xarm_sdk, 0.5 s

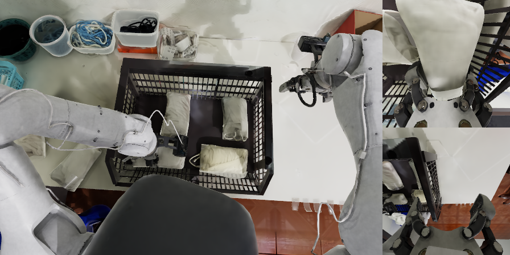R 559 -230 277, 17 4 -98, 20 -98 0, 120. L 290 153 64, 3 -11 -99, -98 -22 0, 84. Camera 170 -13 923, 28 9 -96, 30 -95 0
right.set_servo_cartesian([559.0, -230.0, 277.0, -179.7, -10.2, 11.3])
right.set_gripper_position(847)
left.set_servo_cartesian([290.0, 152.9, 64.0, -179.9, -6.3, -77.3])
left.set_gripper_position(592)

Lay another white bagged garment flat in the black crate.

right.set_servo_cartesian([559.1, -230.2, 277.1, -179.8, -10.2, 11.3])
right.set_gripper_position(850)
left.set_servo_cartesian([290.0, 154.7, 45.8, -180.1, -6.3, -77.2])
left.set_gripper_position(303)
